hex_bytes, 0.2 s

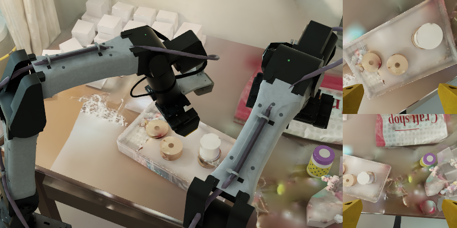R 225 736 629, 15 87 46, 94 2 -34, 94. L 11 868 724, 22 96 16, 50 3 -86, 86. Camera 1052, 0 77 64, 100 0 0

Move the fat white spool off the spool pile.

80080080080080080000088A8BE8BE7B97E4895191
